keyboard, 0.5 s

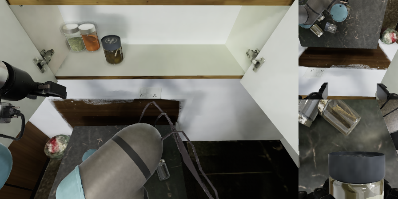R -251 951 203, 0 100 -1, -36 0 -93, 85. L -307 330 292, -1 87 50, -100 1 -3, 87. Camera 1115, 1 76 65, 100 -1 0

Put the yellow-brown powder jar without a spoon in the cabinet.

R> d100 r87 w60 q19 x26
